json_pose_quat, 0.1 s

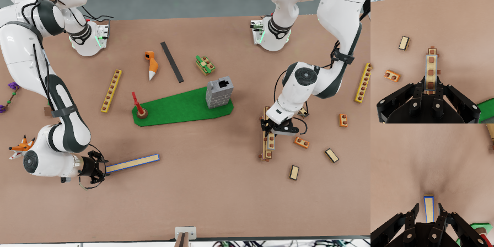R 707 -344 44, -8 32 -94, -98 -22 0, 58. L 578 402 88, 26 -4 -96, -16 -99 0, 32. Camera 867 30 1046, -34 -1 -94, 2 100 -2
{"right": {"position": [0.707, -0.344, 0.044], "rotation": [0.103, -0.770, 0.615, 0.132], "gripper": 0.058}, "left": {"position": [0.578, 0.402, 0.088], "rotation": [0.009, 0.988, -0.078, 0.133], "gripper": 0.032}}

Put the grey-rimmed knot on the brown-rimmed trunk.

{"right": {"gripper": 0.057}, "left": {"position": [0.570, 0.403, 0.069], "rotation": [0.010, 0.990, -0.078, 0.116], "gripper": 0.000}}
